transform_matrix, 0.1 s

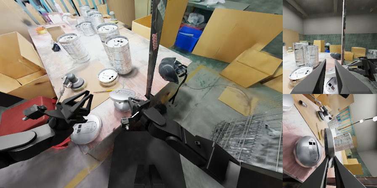R 387 85 118, 73 67 -15, 39 -22 89, 14. L 367 231 205, 73 -62 29, -64 -77 0, 23. Base. Camera 215 27 461, 51 1 -86, -1 -100 -1
right matrix: -0.562 0.393 0.728 0.387 0.709 -0.224 0.669 0.085 0.426 0.892 -0.153 0.118; gripper: 0.014
left matrix: -0.224 -0.643 0.732 0.367 0.187 -0.766 -0.615 0.231 0.956 -0.001 0.292 0.205; gripper: 0.023
base: 0.000 0.000 0.000

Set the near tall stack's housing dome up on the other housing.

right matrix: -0.603 0.305 0.737 0.388 0.737 -0.141 0.661 0.087 0.306 0.942 -0.140 0.111; gripper: 0.000
left matrix: -0.225 -0.642 0.733 0.367 0.185 -0.767 -0.615 0.232 0.957 -0.003 0.291 0.205; gripper: 0.024
